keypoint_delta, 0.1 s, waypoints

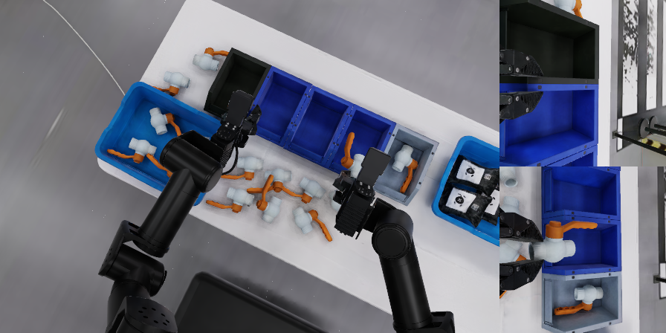R 261 1280 216, 19 89 42, 90 1 -43, 29. L 4 1340 418, 30 71 64, 90 0 -43, 23. Camera 1410, 0 98 19, 100 0 0

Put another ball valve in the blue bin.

R512505544535497493482495518 L500500501480500509521500489
